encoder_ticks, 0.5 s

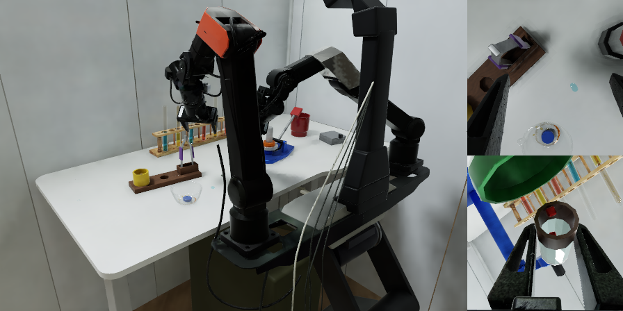R joints 71 145 -124 43 -58 -85, 310 106 159, 83 -7 -55, 38 79 47, 27. L joints -6 97 -58 18 -22 37, 337 230 171, 39 -42 -82, -74 -67 -2, 77. Camera -496 756 501, 73 -57 -39, -61 -79 0
2850,3700,637,2538,1386,1083,27,1983,3150,1387,2256,1798,2467,77

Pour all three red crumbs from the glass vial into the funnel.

2877,3736,660,2489,1264,1035,16,1983,3150,1387,2256,1798,2467,78
